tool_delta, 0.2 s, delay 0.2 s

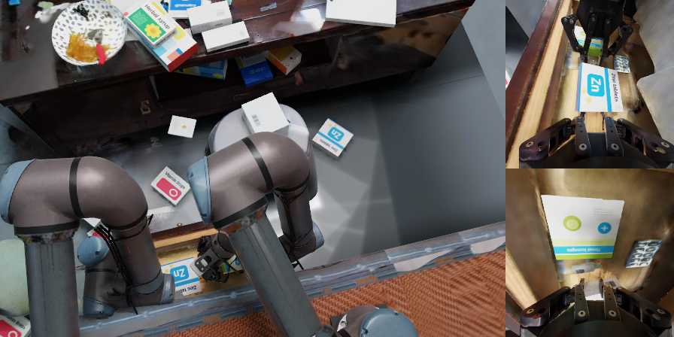R -158 1540 200, -46 85 -24, 27 -12 -96, 33. L -282 1536 166, 37 92 -12, 27 -23 -94, 32. Camera 1695, 0 95 32, 100 0 0

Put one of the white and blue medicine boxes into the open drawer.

R502499505500500500499 L497499505500500500499
